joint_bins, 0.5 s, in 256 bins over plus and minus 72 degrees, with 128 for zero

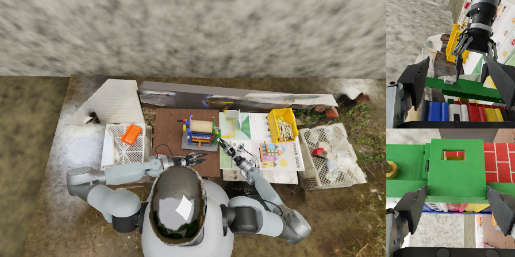R joints -77 39 4 88 115 -20 -45, 401 -191 137, 71 70 3, 1 3 -100, 64. L joints 25 -34 59 -118 38 -7 -14, 277 -97 223, 26 -96 -13, -28 6 -96, 63. Camera 63 -34 1337, 33 1 -94, 3 -100 0

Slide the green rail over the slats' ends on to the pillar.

129 129 128 128 128 128 128 138 128 128 128 128 128 128 128 177
